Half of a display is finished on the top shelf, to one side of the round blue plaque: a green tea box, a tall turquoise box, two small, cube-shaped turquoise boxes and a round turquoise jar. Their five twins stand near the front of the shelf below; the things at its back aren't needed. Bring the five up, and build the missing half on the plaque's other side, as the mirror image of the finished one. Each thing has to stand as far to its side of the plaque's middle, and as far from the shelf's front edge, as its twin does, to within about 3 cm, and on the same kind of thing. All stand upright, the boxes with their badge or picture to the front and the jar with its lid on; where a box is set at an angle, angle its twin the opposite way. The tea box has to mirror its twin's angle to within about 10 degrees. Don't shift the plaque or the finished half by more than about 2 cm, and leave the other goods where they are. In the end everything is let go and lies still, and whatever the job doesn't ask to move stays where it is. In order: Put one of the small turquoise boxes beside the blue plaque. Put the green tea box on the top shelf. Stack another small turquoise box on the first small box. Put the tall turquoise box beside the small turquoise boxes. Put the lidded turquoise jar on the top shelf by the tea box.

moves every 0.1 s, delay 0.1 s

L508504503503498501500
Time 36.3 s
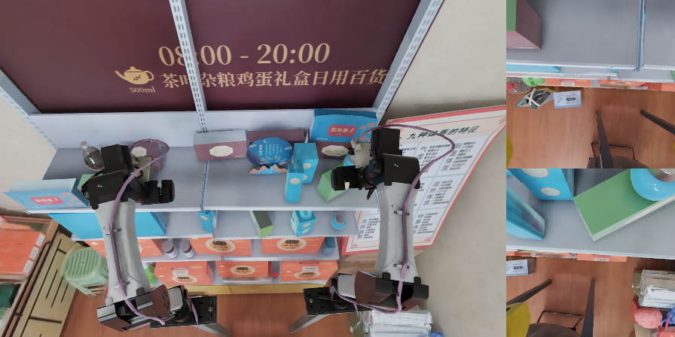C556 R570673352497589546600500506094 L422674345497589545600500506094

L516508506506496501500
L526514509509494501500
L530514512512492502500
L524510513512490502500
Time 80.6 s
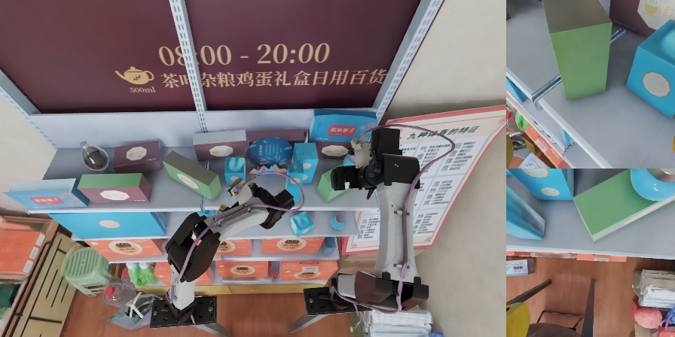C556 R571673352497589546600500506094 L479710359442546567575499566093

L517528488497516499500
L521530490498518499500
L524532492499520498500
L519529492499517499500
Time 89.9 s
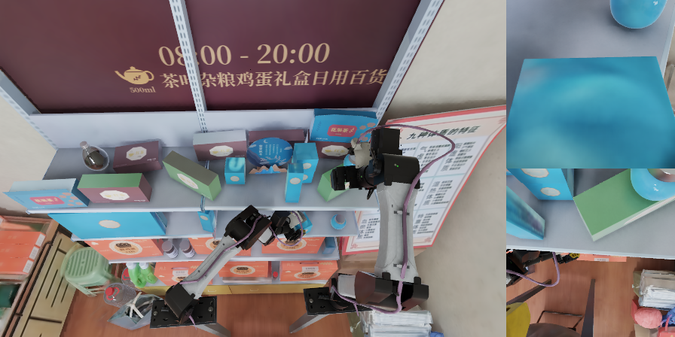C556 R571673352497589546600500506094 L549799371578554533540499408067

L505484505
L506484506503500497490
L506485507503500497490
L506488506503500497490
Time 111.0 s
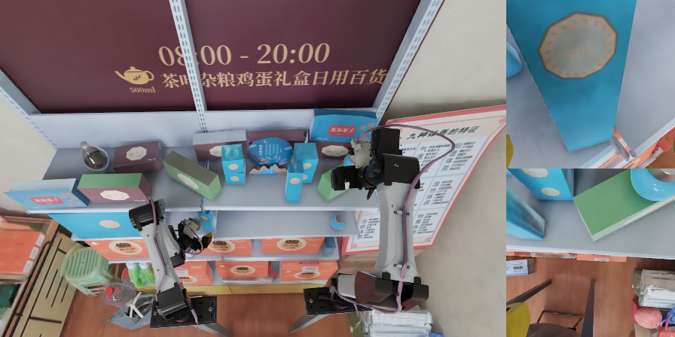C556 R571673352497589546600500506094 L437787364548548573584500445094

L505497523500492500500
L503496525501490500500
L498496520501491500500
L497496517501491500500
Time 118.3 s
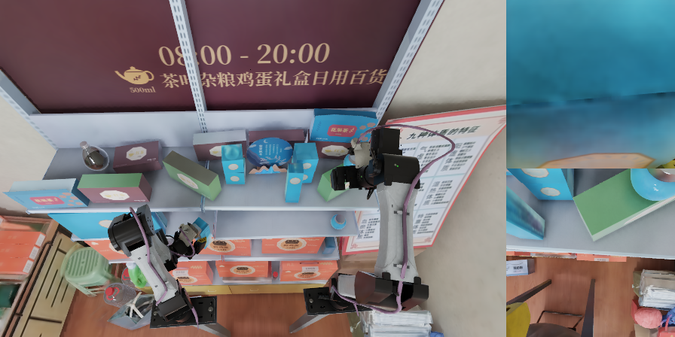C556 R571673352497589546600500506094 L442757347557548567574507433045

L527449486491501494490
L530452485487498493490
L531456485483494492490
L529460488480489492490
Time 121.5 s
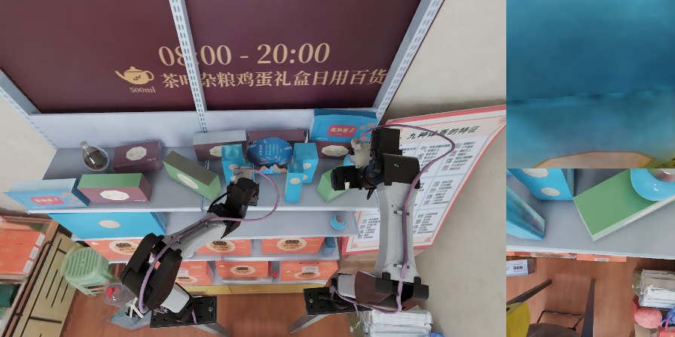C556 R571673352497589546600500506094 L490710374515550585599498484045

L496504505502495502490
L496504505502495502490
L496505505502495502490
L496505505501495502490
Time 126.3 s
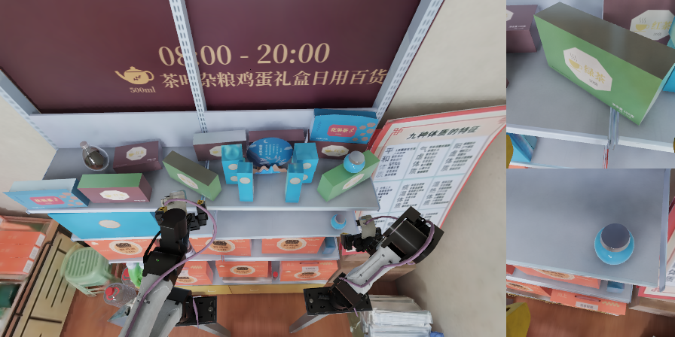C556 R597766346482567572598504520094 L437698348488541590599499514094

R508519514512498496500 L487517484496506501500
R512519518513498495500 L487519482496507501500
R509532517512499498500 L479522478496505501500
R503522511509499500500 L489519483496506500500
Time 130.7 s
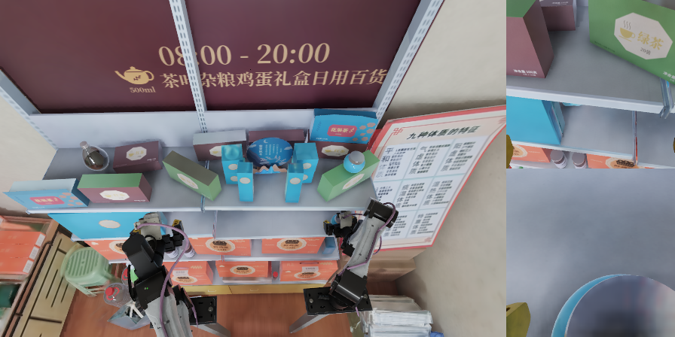C556 R595806379483551584598499520094 L420705335487541590599500515094

R503503501
R503502501
R503502501
R502501501500500500460
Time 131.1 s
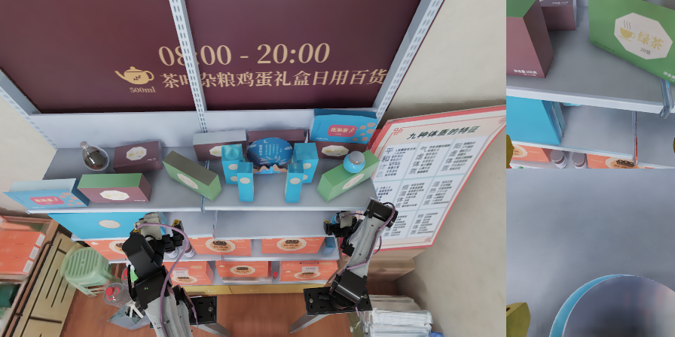C556 R595806379483552584598500519094 L420705335487541590599500515094

R501501500500500500460
R501501500500500500471
R500500499500500500481
R500501499500500500481
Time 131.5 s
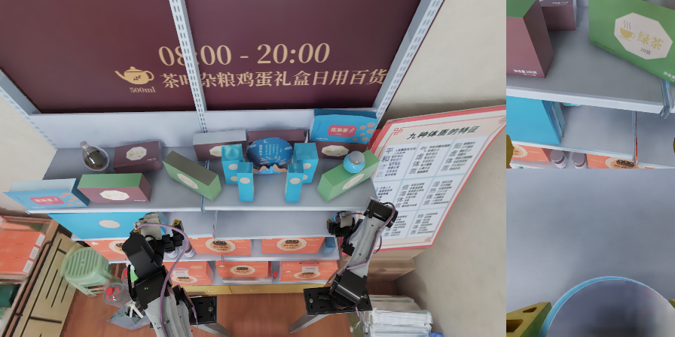C556 R595806379484552584598500519067 L420705335487541590599500515094

R500500499500500500481
R500484499
R500468499
R501468501
R506469510504499498490
R513472520508499495490
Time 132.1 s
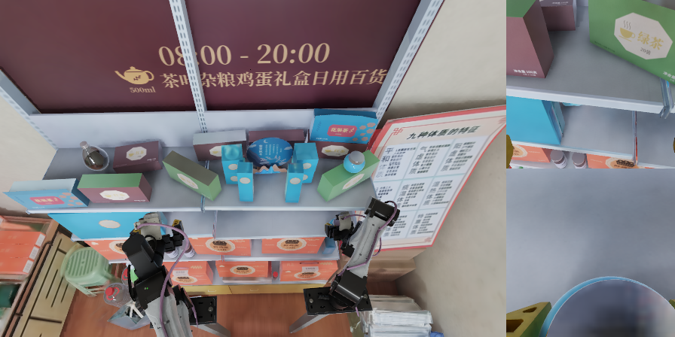C556 R592805374482558580598506518067 L420705335487541590599500515094

R513474520509499495490
R512474520509499495490
R512473520509499494490
R511475519509499495490
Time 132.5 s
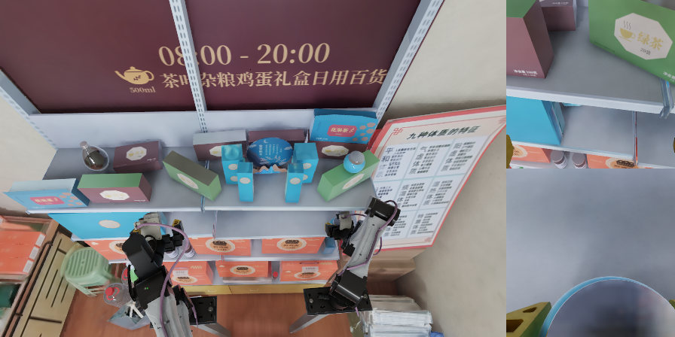C556 R592804375482557580598505518067 L420705335487541590599500515094

R509481514507499496490
R504489508505499497490
R499496502
R498499500
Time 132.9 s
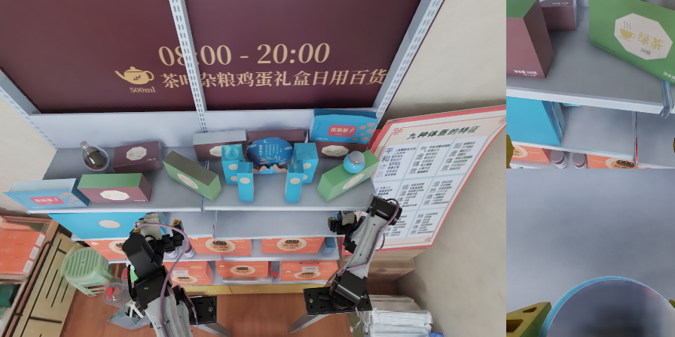C556 R595799379484553584598500518067 L420705335487541590599500515094

R498500499
R498501499
R498501499
R498502498
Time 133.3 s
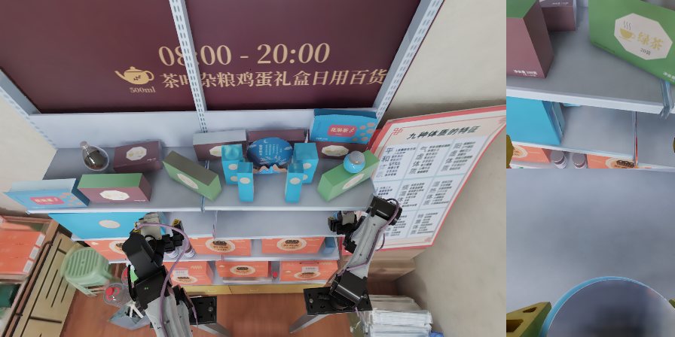C556 R595798380484552584598500519067 L420705335487541590599500515094

R499502498
R499502498
R499502498
R499502498
R499502498
R499502499
R499502499
R492497496500496500490
R485493493501492499490
R473487488503487498490
R468480487505484497490
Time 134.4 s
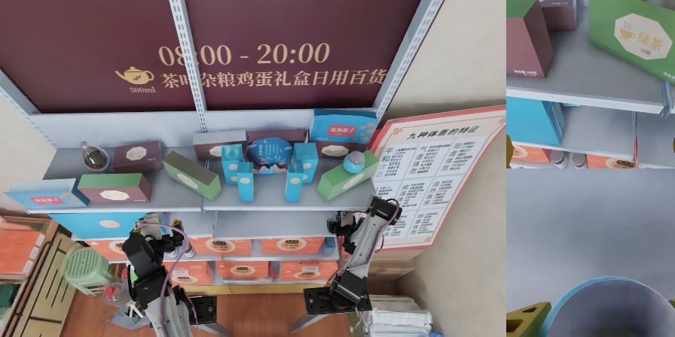C556 R592799376480553583597501523067 L420705335487541590599500515094

R474477494507485496490
R472475495507484496490
R469475493507484496490
R463475488505483497490
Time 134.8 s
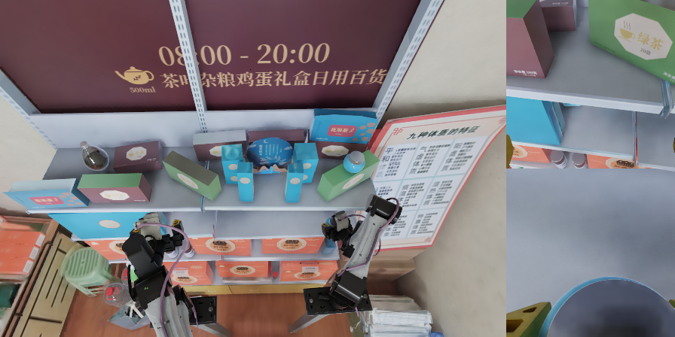C556 R584794371470551581594499535067 L420705335487541590599500515094

R469481489504486498490
R469484488502487499490
R469485486500488500490
R464484481498488501490
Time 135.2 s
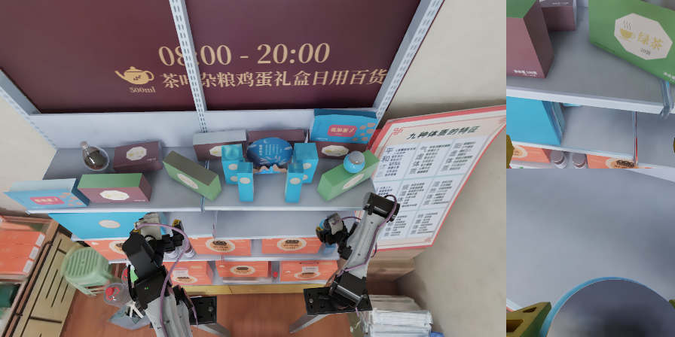C556 R574790366460550577588497547067 L420705335487541590599500515094

R470487484498490502490
R470486485499490501490
R468484486499489501490
R462480483499487501490
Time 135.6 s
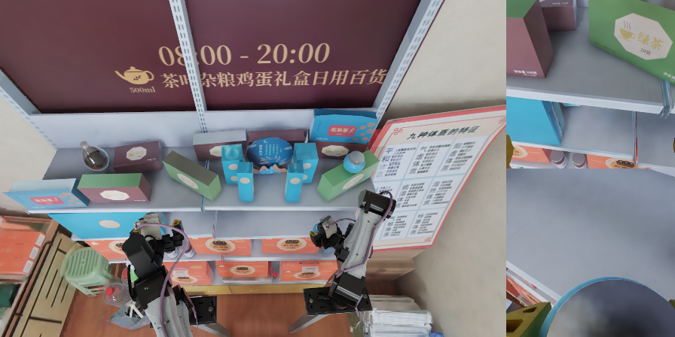C556 R564786360453552571583500556067 L420705335487541590599500515094

R470484488500489501490
R471483488500490501490
R469481488500490501490
R462477485500488501490
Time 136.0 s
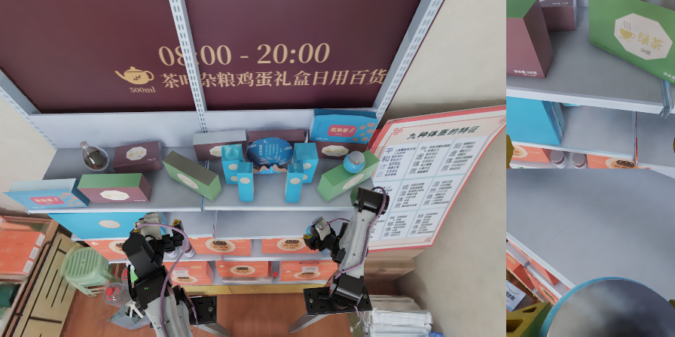C556 R555780356445552565576500565067 L420705335487541590599500515094

R470482489500491501490
R466477489499491501490
R458471487498490501490
R447461486498489501490
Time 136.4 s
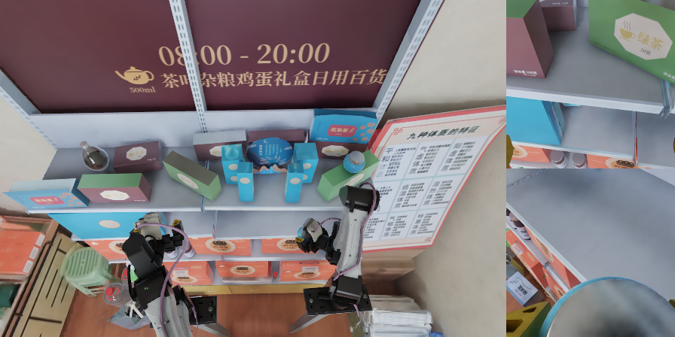C556 R543773351436551558566498575067 L420705335487541590599500515094

R446459487498490500490
R451461491496495500490
R454463493494499500490
R456466494491502499490
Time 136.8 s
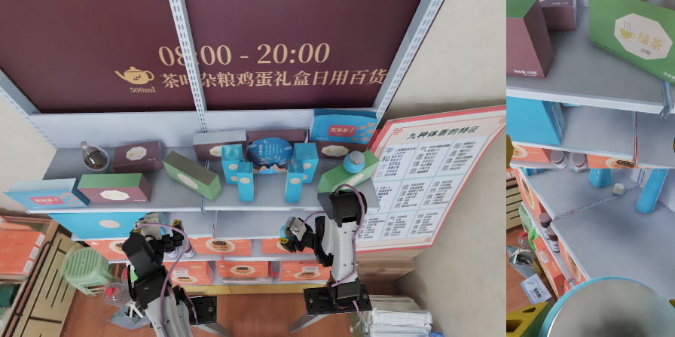C556 R522756347425546548551493586067 L420705335487541590599500515094

R458469495489504498490
R460470498488507497490
R462471503487508496490
R463471507487510495490
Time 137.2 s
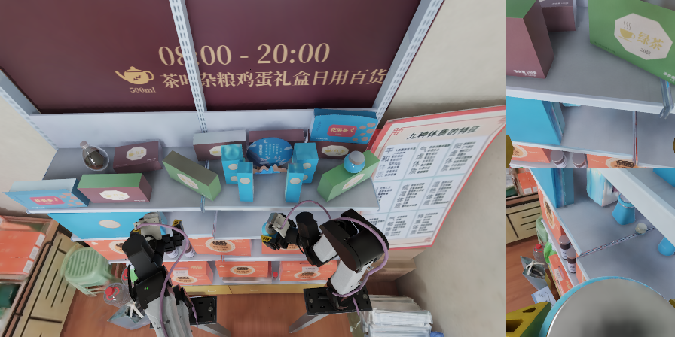C556 R504739343420543542544494589067 L420705335487541590599500515094

R464469510488512494490
R464466513490513494490
R464462516492513494490
R464458521494514495490
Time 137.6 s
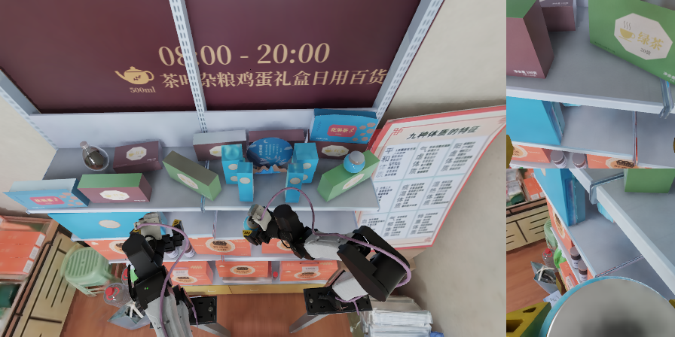C556 R488725344421547541545498589067 L420705335487541590599500515094

R464454524496515496490
R463453528497516497490
R462456531497516496490
R463462535496516495490
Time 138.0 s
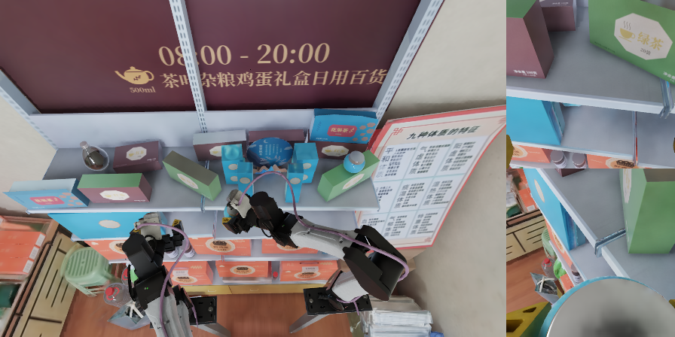C556 R473708349424547545551500586067 L420705335487541590599500515094

R464463537496517496490
R471469537497516496490
R476475536498515497490
R480480534498514497490
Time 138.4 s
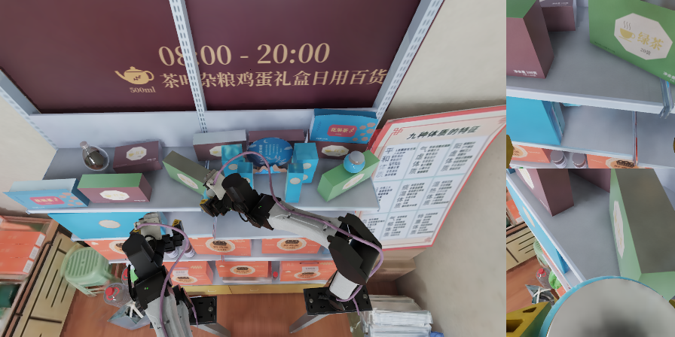C556 R459696359429549550558501581067 L420705335487541590599500515094

R488487525499512497490
R487487527500512498490
R485485531500512498490
R478481539501512499490
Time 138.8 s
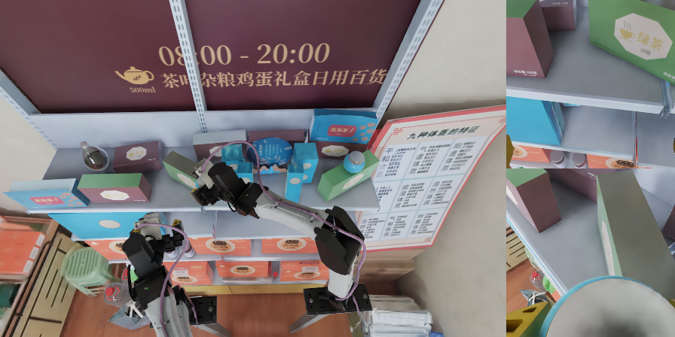C556 R452693367434552554564501577067 L420705335487541590599500515094

R485483531502510500490
R489489532501511500490
R491493537501512499490
R485492545501512499490
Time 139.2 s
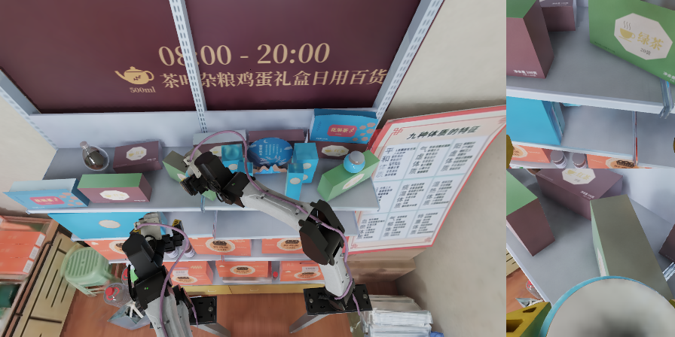C556 R444690375436552557567501574067 L420705335487541590599500515094

R493494536501511499490
R499499533501511499490
R503501530501511499490
R499499531502511500490
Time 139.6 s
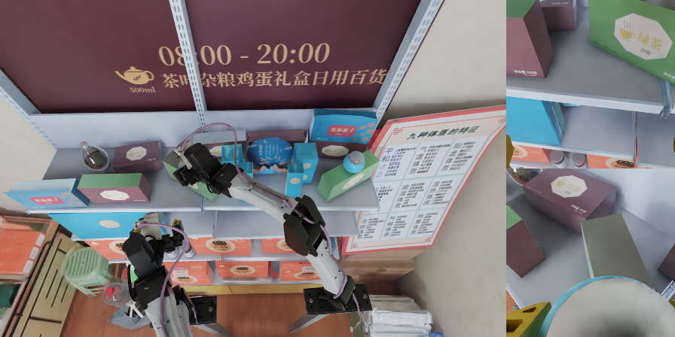C556 R438690383439552559570501572067 L420705335487541590599500515094

R499500529502510500490
R503499523501509499490
R505499519502508500490
R507499516502508500490
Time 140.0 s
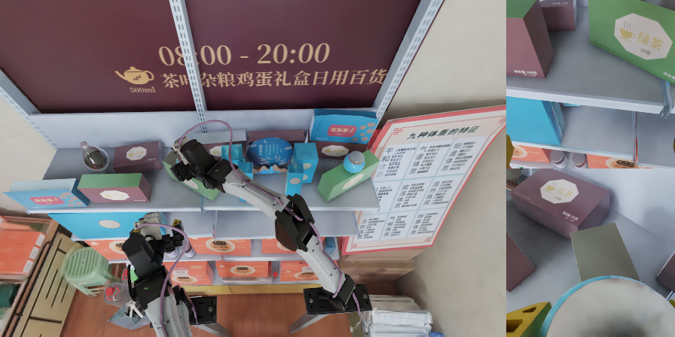C556 R435693389440553560572501570067 L420705335487541590599500515094

R506499516502508500490
R505501516502508501490
R505503517503508501490
R505502517503508501490
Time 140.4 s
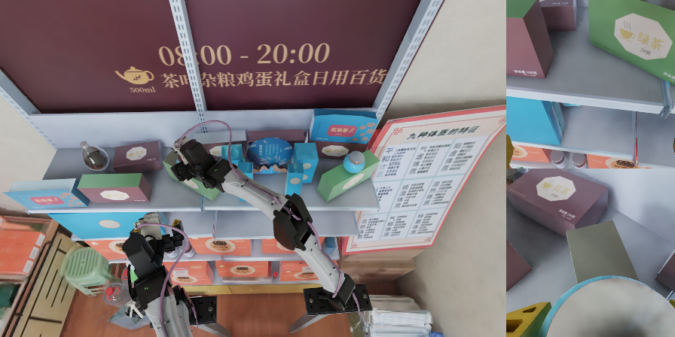C556 R435695390441554560572501569067 L420705335487541590599500515094

R505500516503508501490
R505499516503508501490
R505496515504508501490
R505492514504508502490
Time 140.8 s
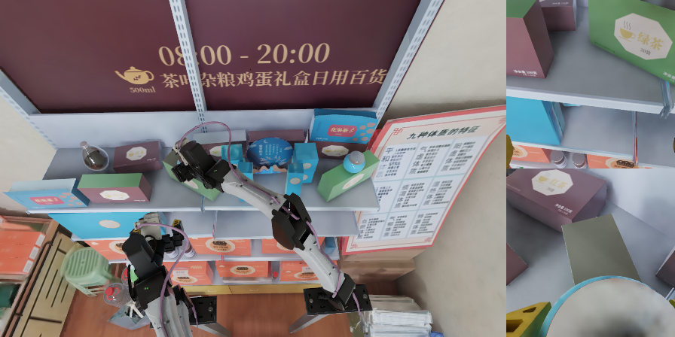C556 R435698391442555560572501569067 L420705335487541590599500515094

R505489514504507502490
R505489514504507503490
R504489512504506502490
R504492509503505502490
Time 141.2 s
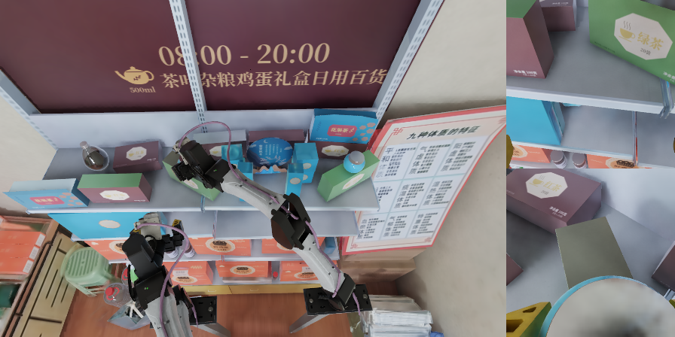C556 R436697392444554563575500567067 L420705335487541590599500515094

R502494505502503501490
R500497502
hold
hold
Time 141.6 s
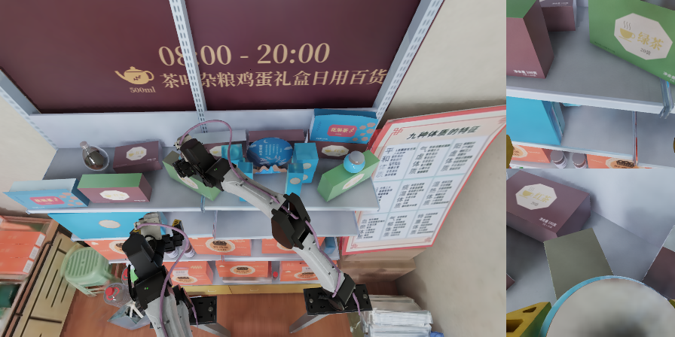C556 R437695394446552566577500564067 L420705335487541590599500515094

R499502499
R499502499
R499502499
R499501499
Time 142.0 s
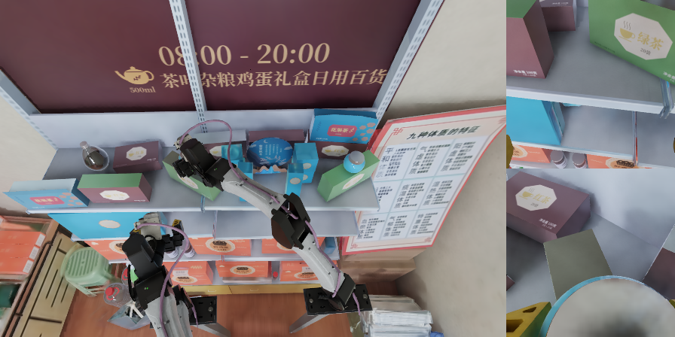C556 R437695395446552566577500564067 L420705335487541590599500515094

hold
hold
hold
R500501498
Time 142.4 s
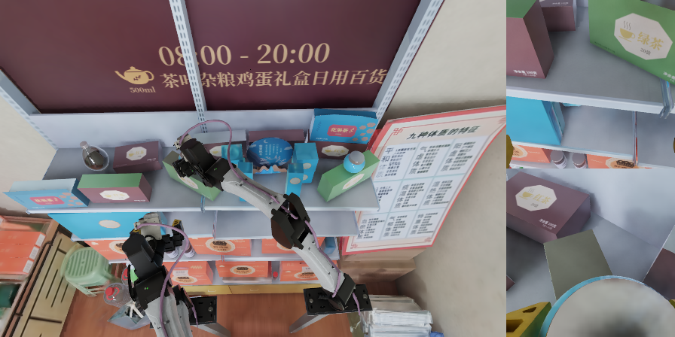C556 R436695395446551566577500564067 L420705335487541590599500515094

R500501498
R498506499
R497510500
R497510500
R497513500
R498515500
R498516500
R499518499
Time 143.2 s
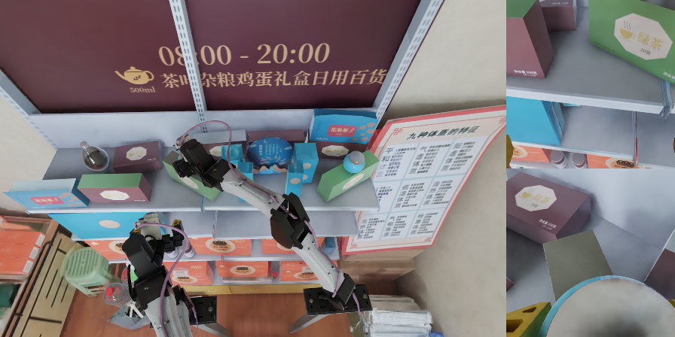C556 R436696395445551566577500564067 L420705335487541590599500515094

R498518499
R499518499
R499513499
R499510499
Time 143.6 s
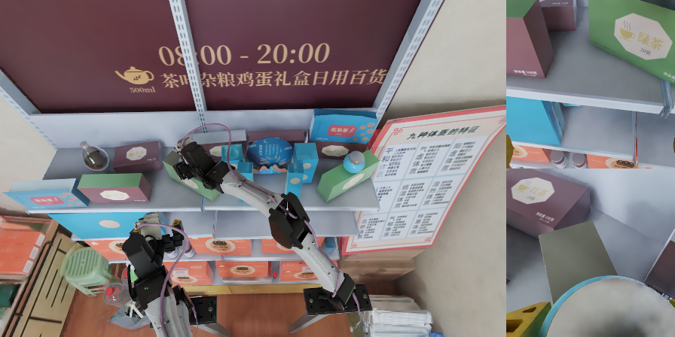C556 R436700395446552566577500564067 L420705335487541590599500515094

R499506499
R499506499
R500507499
R500507499
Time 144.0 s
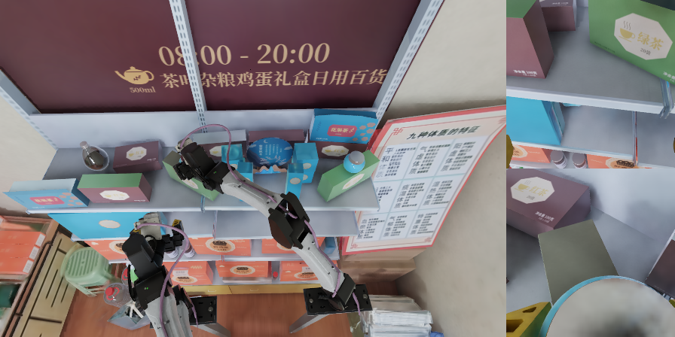C556 R436700395445551566577500564067 L420705335487541590599500515094

R500506498
R500503498
hold
hold
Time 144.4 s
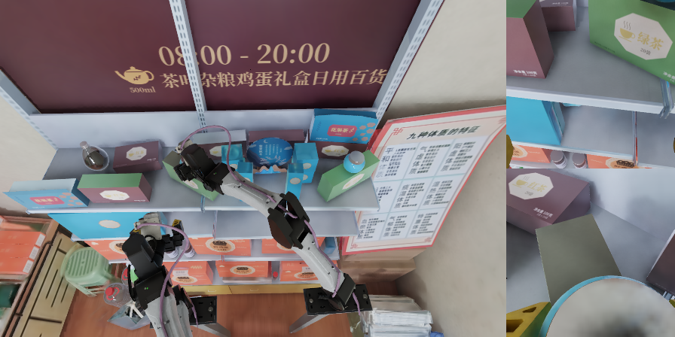C556 R436702395446551566577500564067 L420705335487541590599500515094

hold
hold
R501500499500500500528
R501500499500500500528
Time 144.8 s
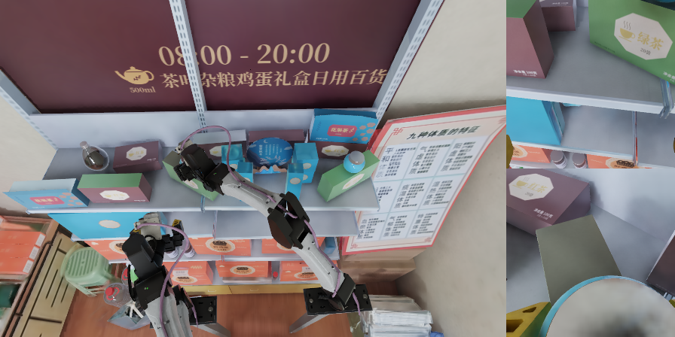C556 R436702395445551566577500564069 L420705335487541590599500515094

R501501499499500499522
R503502498
R503502498
R503502498
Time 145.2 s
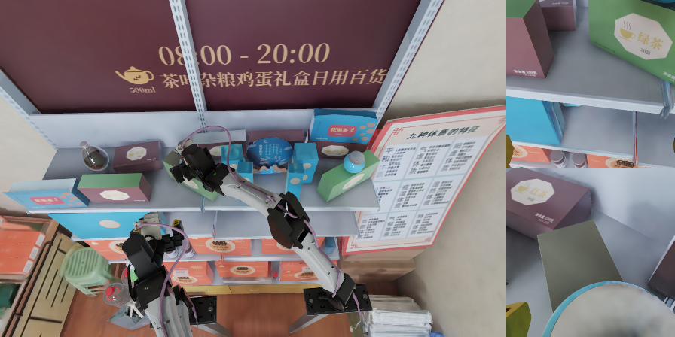C556 R435702396445550567577500564094 L420705335487541590599500515094

R502501497
R503492495500500500500
R505484493
R507475490502500502500
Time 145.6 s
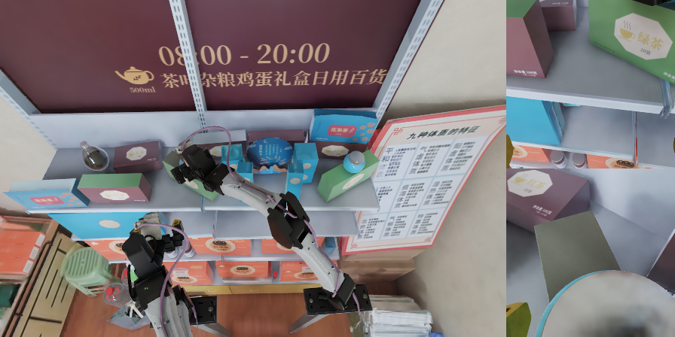C556 R436703395446552566577500564094 L420705335487541590599500515094

R508471487502500503500
R509472484502500503500
R509477481
R513480475
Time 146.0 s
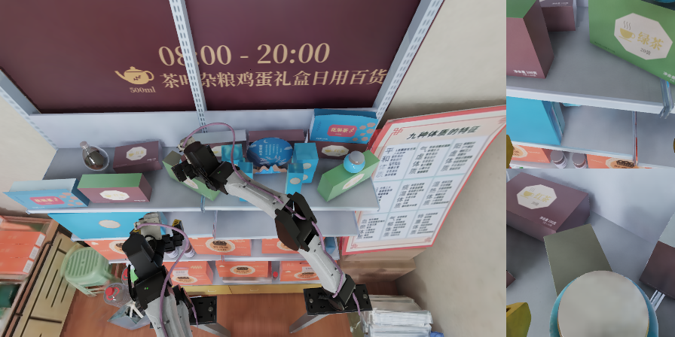C556 R439694392445550567577500564094 L420705335487541590599500515094

R516479471500500500500
R520475468500501500500
R522472469500502499500
R521479474
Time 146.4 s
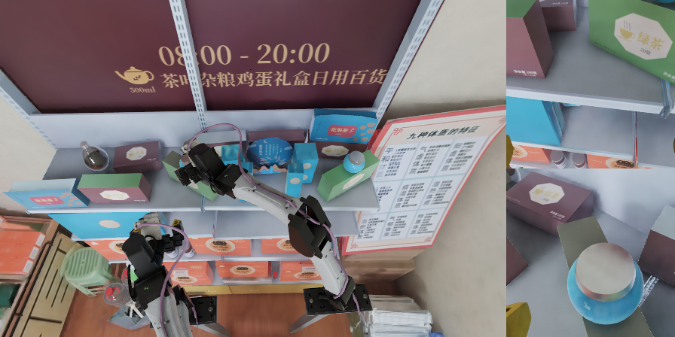C556 R445687384444550566576501564094 L420705335487541590599500515094

R519483476498502497500
R519488476497502496500
R515485481497502496500
R512479486498501497500
